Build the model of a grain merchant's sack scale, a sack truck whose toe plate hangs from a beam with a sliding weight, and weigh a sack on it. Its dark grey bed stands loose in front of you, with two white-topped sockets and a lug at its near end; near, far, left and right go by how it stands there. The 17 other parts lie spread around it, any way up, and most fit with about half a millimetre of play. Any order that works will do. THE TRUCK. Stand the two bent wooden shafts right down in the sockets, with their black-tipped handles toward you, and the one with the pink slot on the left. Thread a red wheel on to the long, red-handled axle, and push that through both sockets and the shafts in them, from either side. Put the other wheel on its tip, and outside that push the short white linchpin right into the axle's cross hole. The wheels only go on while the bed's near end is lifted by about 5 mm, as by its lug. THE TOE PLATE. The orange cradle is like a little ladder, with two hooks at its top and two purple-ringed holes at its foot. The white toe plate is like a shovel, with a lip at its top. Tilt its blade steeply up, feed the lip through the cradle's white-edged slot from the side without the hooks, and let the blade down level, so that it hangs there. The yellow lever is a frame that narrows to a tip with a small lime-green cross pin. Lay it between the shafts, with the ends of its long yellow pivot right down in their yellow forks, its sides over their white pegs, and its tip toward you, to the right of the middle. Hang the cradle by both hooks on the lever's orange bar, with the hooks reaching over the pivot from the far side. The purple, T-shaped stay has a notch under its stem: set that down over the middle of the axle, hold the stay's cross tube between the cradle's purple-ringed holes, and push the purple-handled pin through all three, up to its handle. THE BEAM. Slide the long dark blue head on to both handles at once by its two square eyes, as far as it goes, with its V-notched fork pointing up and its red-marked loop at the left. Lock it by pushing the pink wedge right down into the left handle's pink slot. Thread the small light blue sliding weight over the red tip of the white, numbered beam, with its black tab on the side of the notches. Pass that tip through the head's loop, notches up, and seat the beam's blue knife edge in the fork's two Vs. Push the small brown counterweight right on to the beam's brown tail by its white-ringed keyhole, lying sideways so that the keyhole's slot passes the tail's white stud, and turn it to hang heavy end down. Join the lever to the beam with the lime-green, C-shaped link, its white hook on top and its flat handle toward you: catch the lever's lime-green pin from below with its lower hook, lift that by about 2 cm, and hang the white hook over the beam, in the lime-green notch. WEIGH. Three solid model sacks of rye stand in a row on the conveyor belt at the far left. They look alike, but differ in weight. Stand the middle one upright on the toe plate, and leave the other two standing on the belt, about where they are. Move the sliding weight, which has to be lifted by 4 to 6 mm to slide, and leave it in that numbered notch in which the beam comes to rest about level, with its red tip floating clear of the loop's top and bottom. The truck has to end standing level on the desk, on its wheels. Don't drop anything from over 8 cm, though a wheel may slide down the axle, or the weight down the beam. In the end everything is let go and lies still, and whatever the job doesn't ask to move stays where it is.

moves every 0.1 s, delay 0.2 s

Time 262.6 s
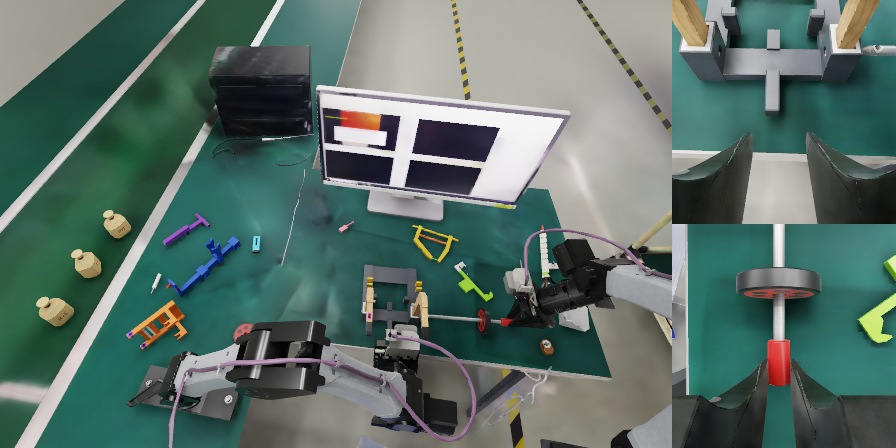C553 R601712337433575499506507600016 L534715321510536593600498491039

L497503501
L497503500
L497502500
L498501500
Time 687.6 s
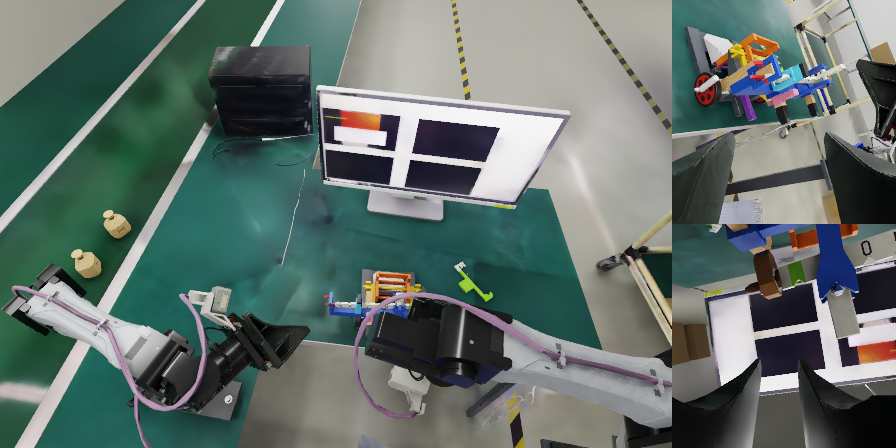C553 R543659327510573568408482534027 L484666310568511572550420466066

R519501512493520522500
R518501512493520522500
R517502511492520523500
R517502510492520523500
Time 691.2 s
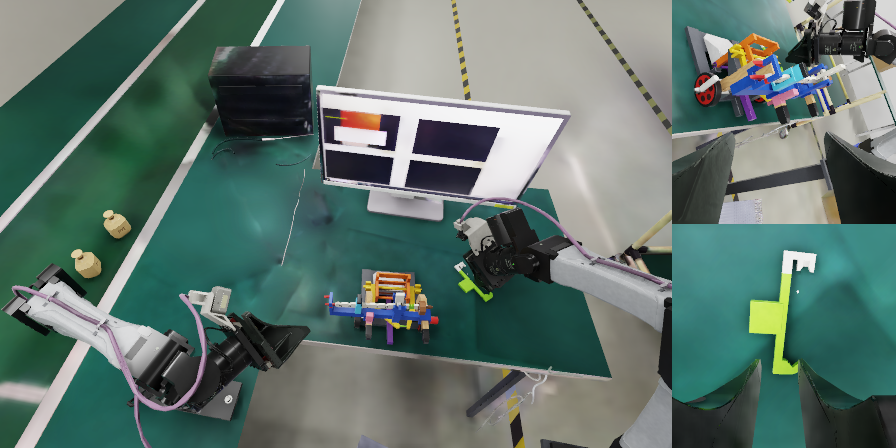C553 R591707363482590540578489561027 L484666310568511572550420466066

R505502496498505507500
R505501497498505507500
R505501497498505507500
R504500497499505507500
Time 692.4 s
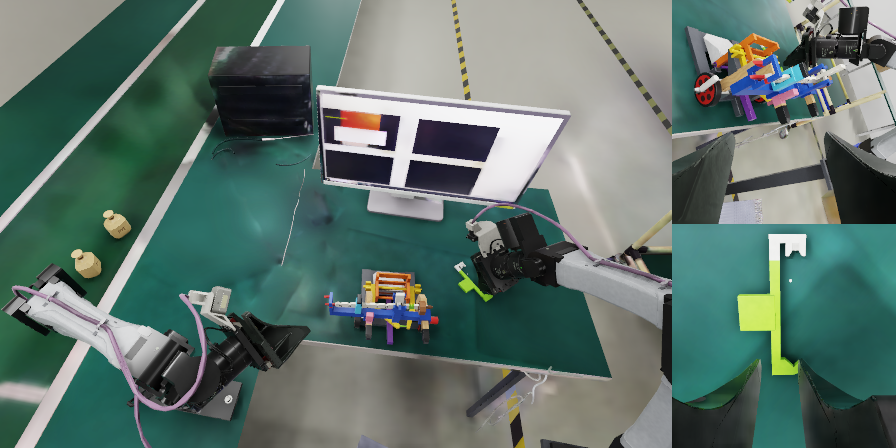C553 R594711361478590538585498553027 L484666310568511572549420466066

R499497500
hold
hold
hold
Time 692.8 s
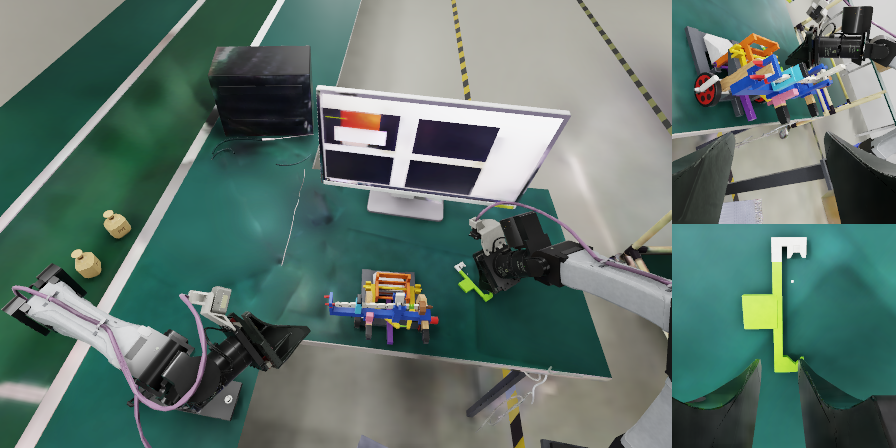C553 R594709361476589539585499553027 L484666310568511572549420466066

R499506500
R497512501
R497517500
R497520499
R498521497497499498500
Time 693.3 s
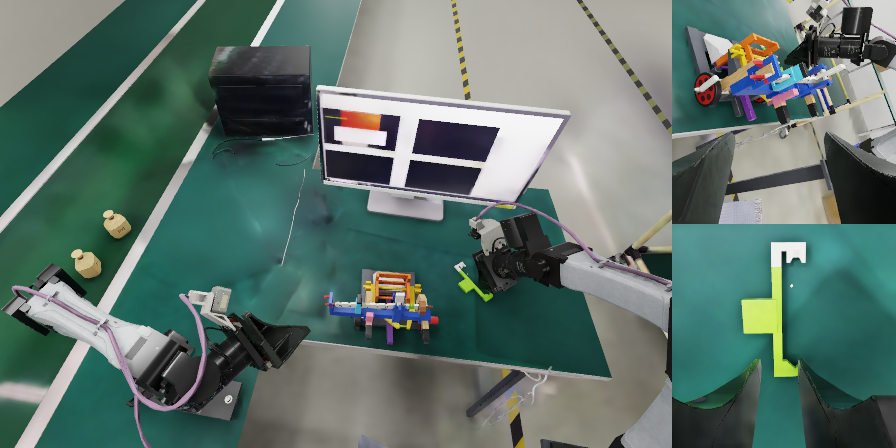C553 R593710363475587542585499553027 L484666310568511572549420466066

R499522496496499498500
R500522496496499497500
R499522496496499498500
R499522497496499498500
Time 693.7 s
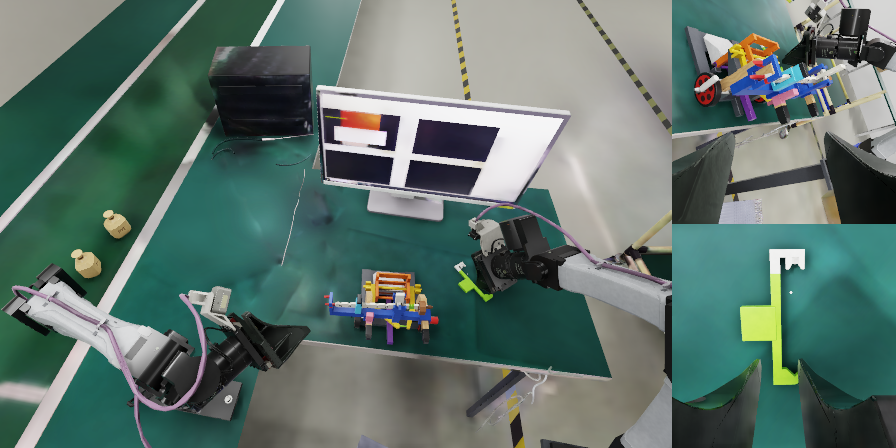C553 R593711363475587542585499553027 L484666310568511572549420466066

R500522496496499498500
R499522496496499498500
R499521496496499498500
R499521496496499497500
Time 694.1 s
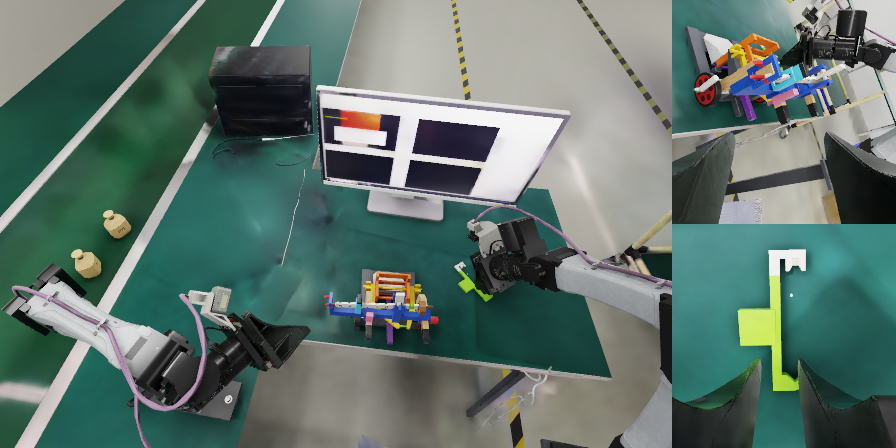C553 R593713363475587543585499553027 L484666310568511572549420466066

R499520496496499497500
R500518496496499498500
R500517496496499498500
R500516496496499498500
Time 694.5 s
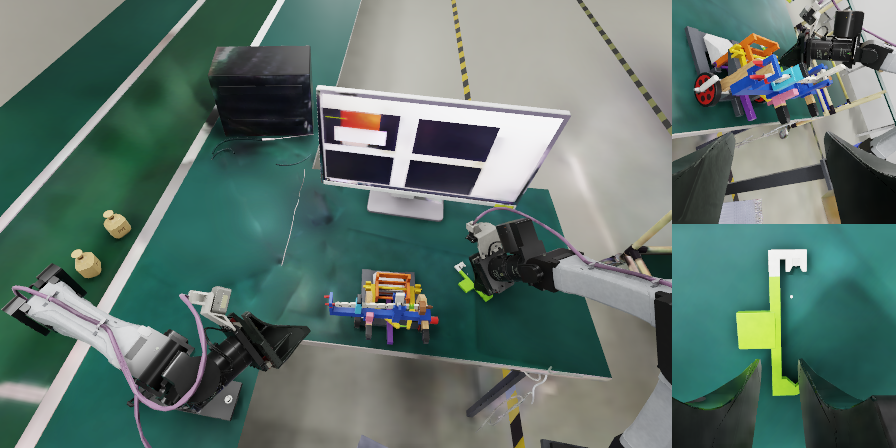C553 R593715364475587542585499553027 L484666310568511572549420466066

R499516495496499498500
R499516495496499498500
R499512497497499498500
R499506498
R499502499
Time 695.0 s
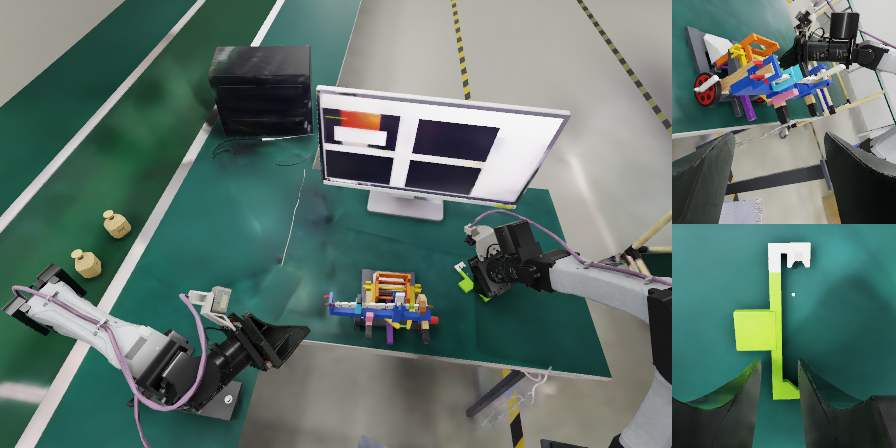C553 R593718363476588540585499553027 L484666310568511572549420466066

hold
hold
R499499500500499499473
R499499500500500499473
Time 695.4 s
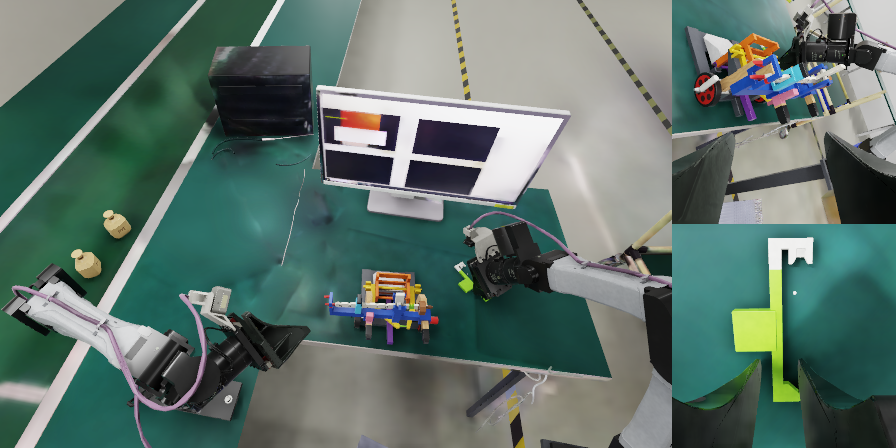C553 R593719362476589539585500553027 L484666310568511572549420466066

R500499501500500500490
R500499501500500500494
R500499501500500500494
R500499501500500500495
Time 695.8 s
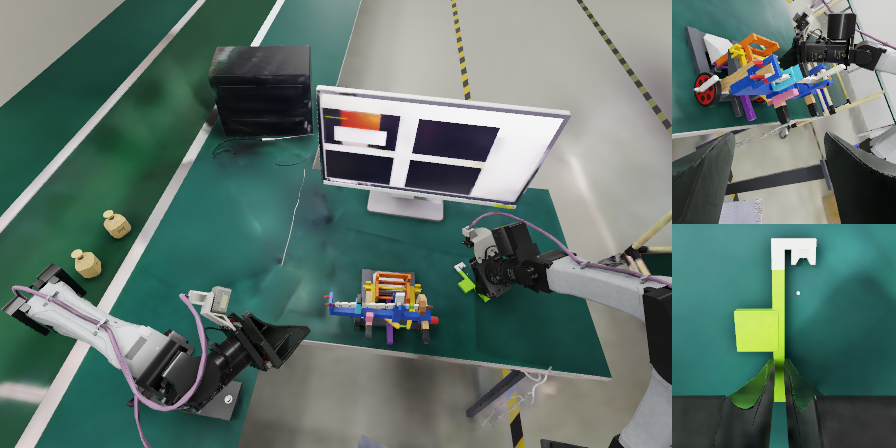C553 R593719362476589539585500553007 L484666310568511572549420466066

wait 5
R500499502
hold
R500489500 L502499500502501504500
R500478499 L504498499505502508500
R495465498501496501495 L507496498508504512500
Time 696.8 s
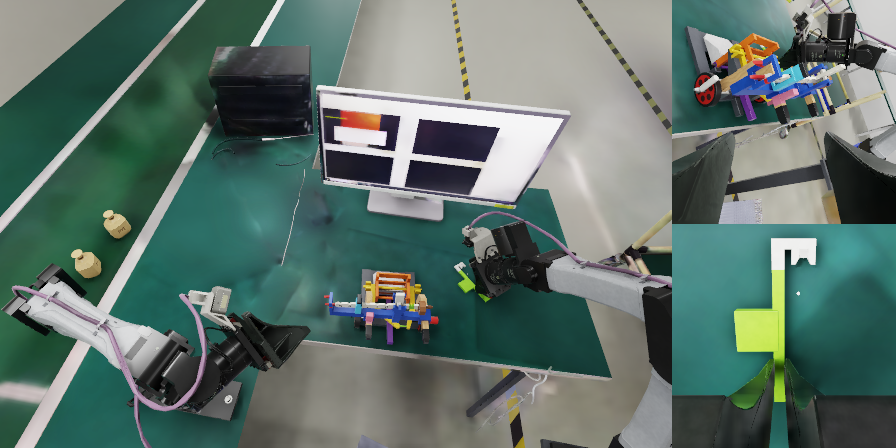C553 R593719362476589538585500553007 L484666310569511572549420466066

R488452499503492504495 L509493497511505515500
R484448502505491505495 L509490498510504514500
R476444499506486508495 L509489499512505515494
R473447493505482509495 L510489499512505516494
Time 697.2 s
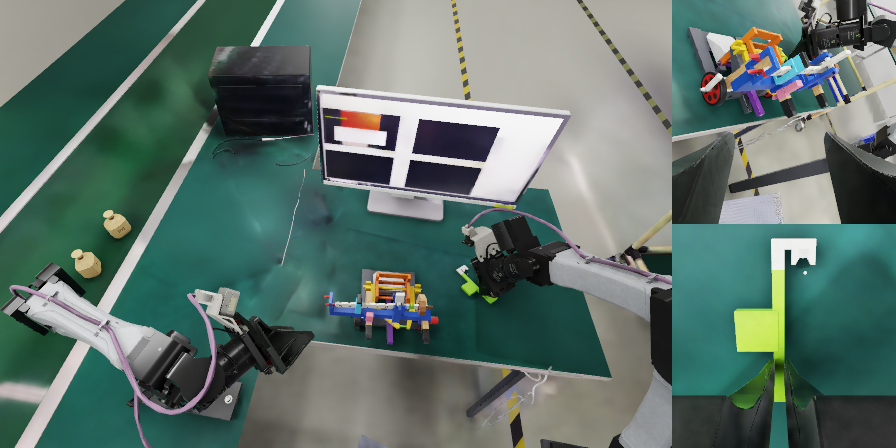C553 R593714359477592532583502556007 L485667309570514570556429458066

R476455491504483508495 L508490500511505514500
R475454489504482509495 L509490499512505514500
R475452486504481510495 L510490500513505515500
R477454487505483510495 L510490500512505514500
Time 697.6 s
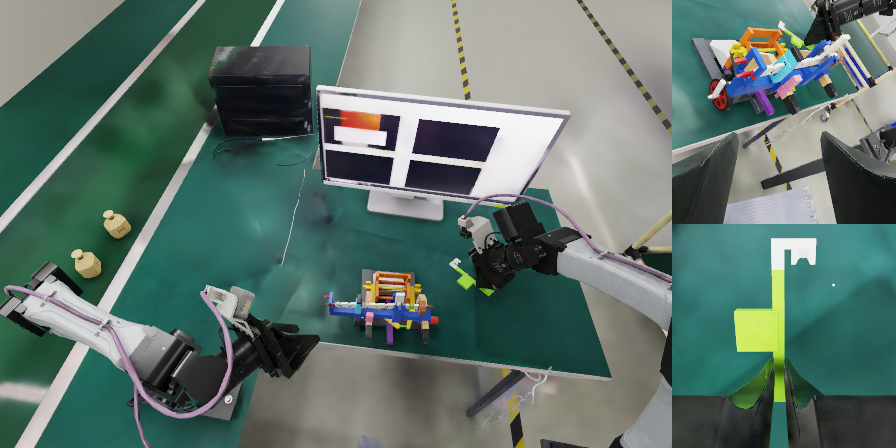C553 R586702357468591526573506568007 L488666308572516568563444446061

R476450485505482511495 L510489500512505514495
R477449481505481511495 L510488500512506514495
R478452482505482511495 L510488500511505513500
R479450480505482511495 L511488500512506513500
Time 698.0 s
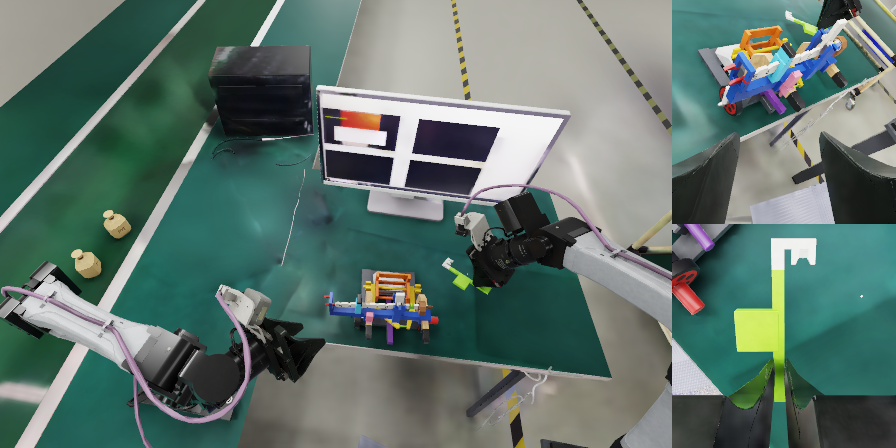C553 R580692353458589519560512579007 L490665308573519566567461437057

R480449478505482512495 L512488500512506514500
R481452478505483512495 L511489501512506513500
R482450476505482512495 L511488501512506513495
R483449472505482512495 L512488501513506513495
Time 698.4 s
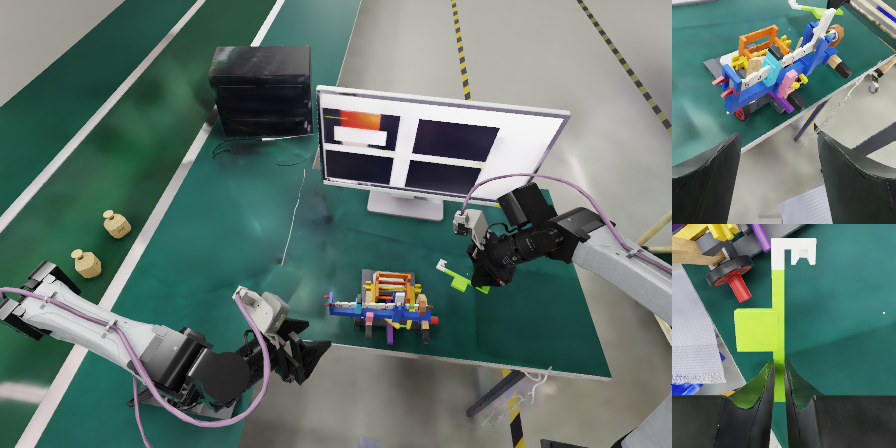C553 R574682347450586512546515588007 L493664307574521563567477429057

R484451473506482513495 L512487501512506512500
R485449471506482514495 L513488502513506512500
R487449469505482514495 L514488502513507513500
R488453470505484513495 L513486502513506511500
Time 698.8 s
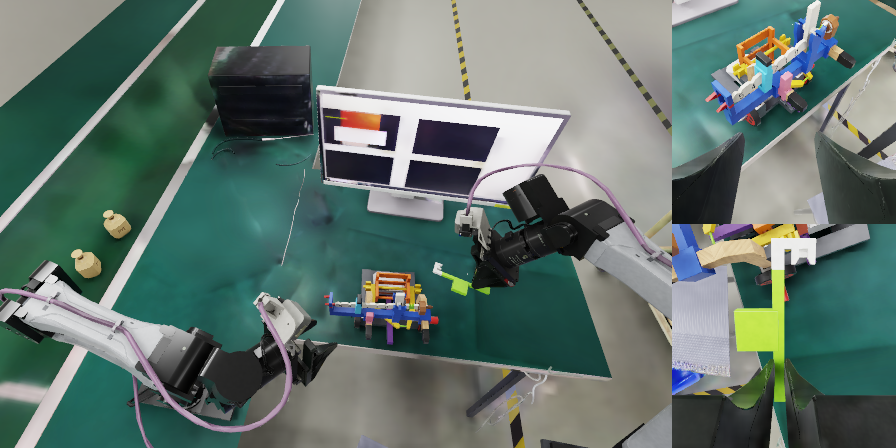C553 R570672340442582503530518594007 L496664307575524562564496423052

R489455471505484513495 L515485502514507513495
R490456470505485513495 L517486503516508515495
R492465478505489511495 L519485503518509516495
R495474485504493509495 L520486503519510517500
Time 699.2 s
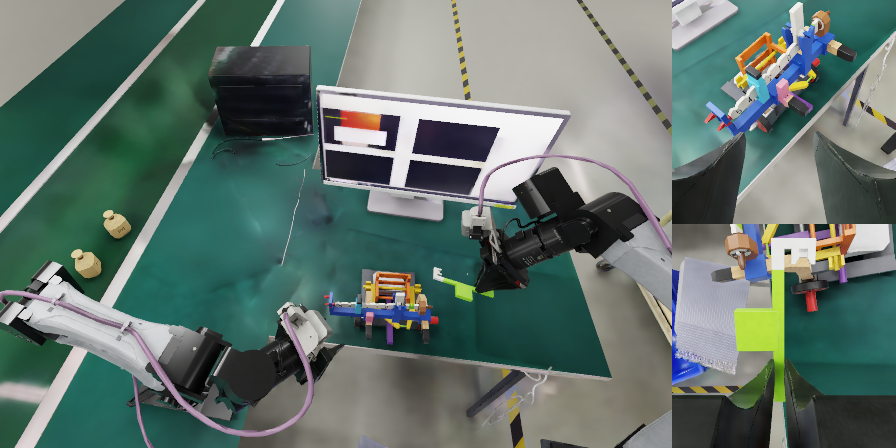C553 R567662332436577495515519597007 L500661308576526560558515420048

R497481490503496506495 L522485503520511517500
R499485491502497505495 L523484504520511516500
R499485493503497505495 L524484504520512516494
R499486493502498505494 L524485504520512516494
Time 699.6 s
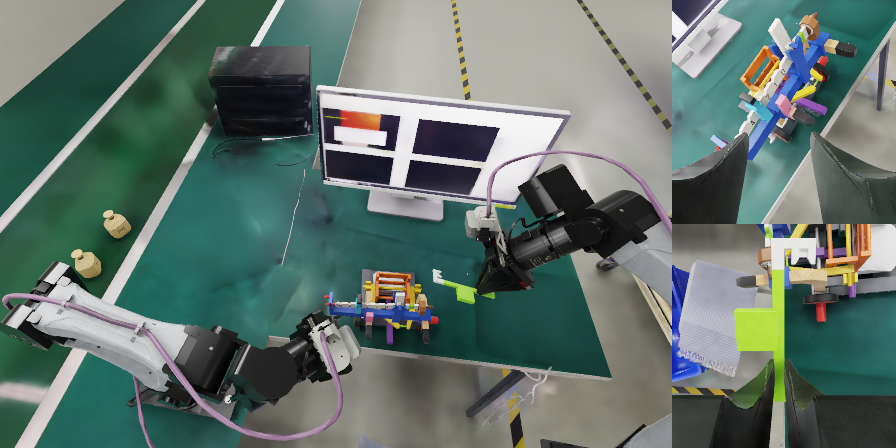C553 R565658330434574494510518598007 L505660308578528557545539420045

R499488493502498504495 L525485504520512516495
R500491495502499503494 L526485504521512515500
R500496497 L527485504521512515500
L528485504521512515500
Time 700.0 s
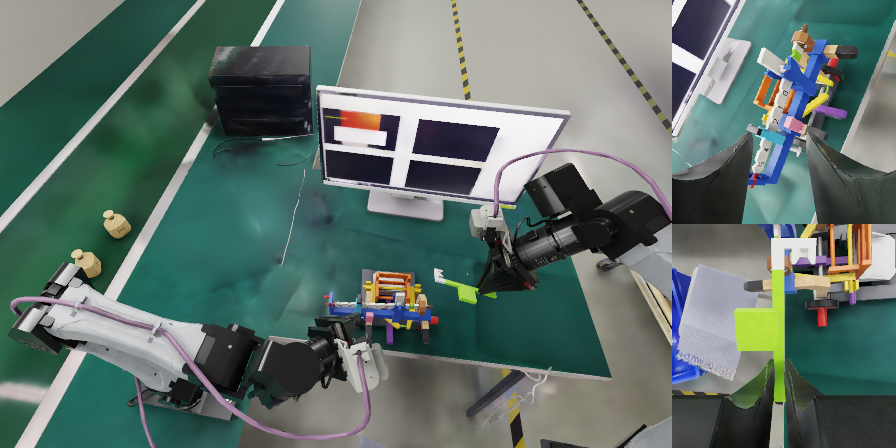C553 R565655329431572494508516598007 L511658310579530554530558424039

R499503501 L529485505521513514500
R500504501 L529486505521513514500
R500504501 L530487505522513514500
R500504501 L531487504522513513500
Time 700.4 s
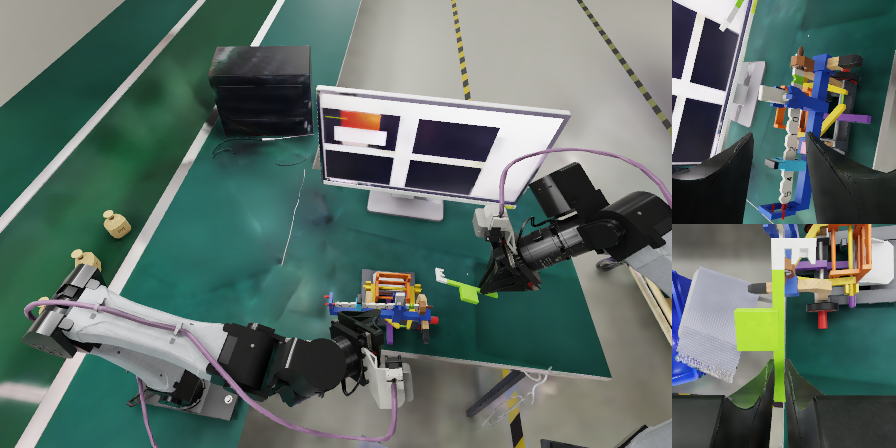C553 R565654328430571494507515599007 L519655311580532550508578438038

R500504500 L531487505522513513500
R500504500 L531487505522514513500
R500503500 L533487506522514512500
L534488505522514511500
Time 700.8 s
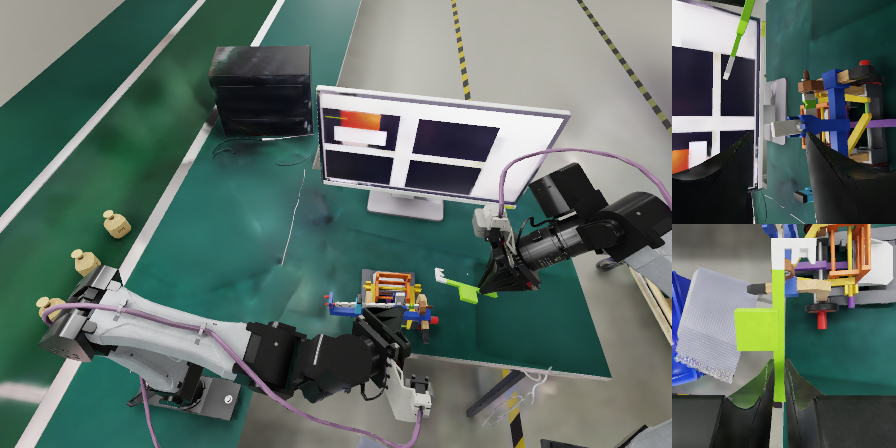C553 R565654328430571494507515599007 L528653312582533546489589456038

L536490507520513510500
L536491508517511508500
L533491509514509506500
L526492507510507504500
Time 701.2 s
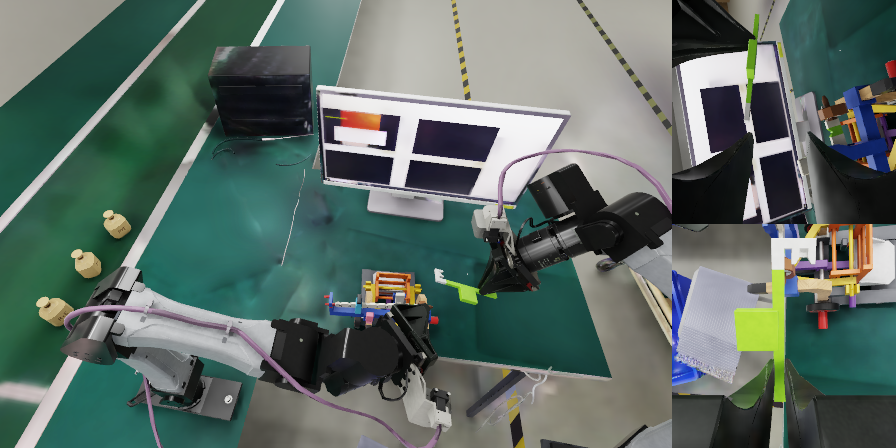C553 R565655328430572494507515599007 L538652314584534543474594476038

L522492507507504502500
L519492508504503500500
L518493508
L515494508
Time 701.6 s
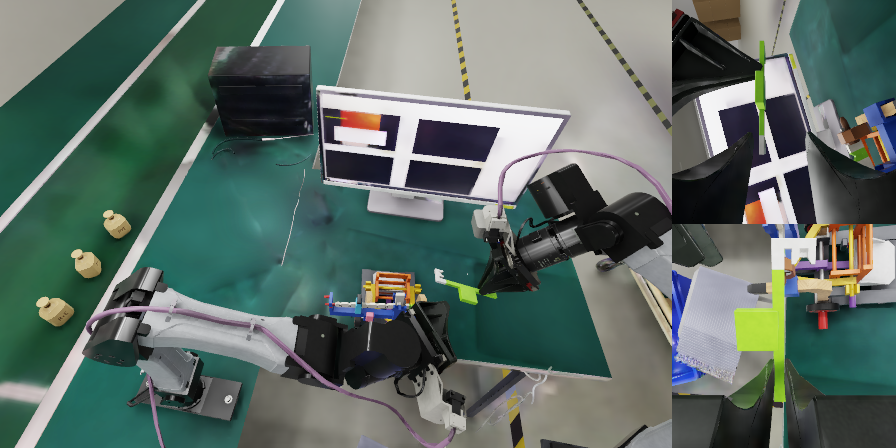C553 R565655328430572494507515599007 L545652315584535541469594485038

L515494508
L514494508
L514494508
L513494507
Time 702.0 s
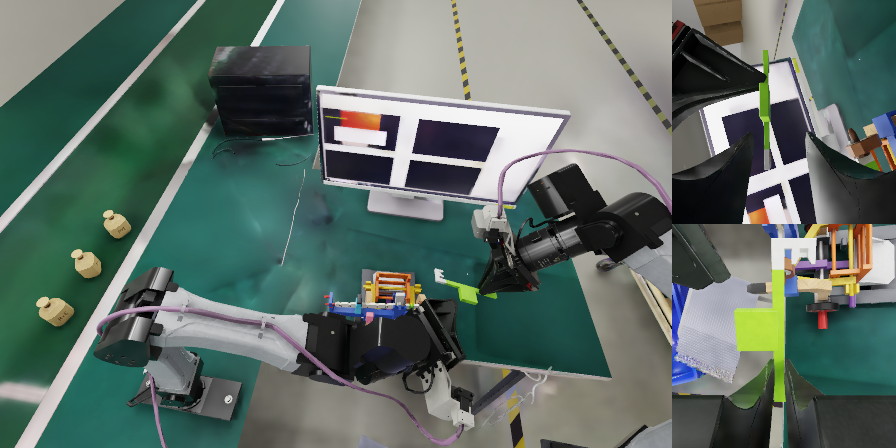C553 R565655328430572494507515599007 L547652317585535540468594486038

L510494506
L508494505
L507493505
L506493505
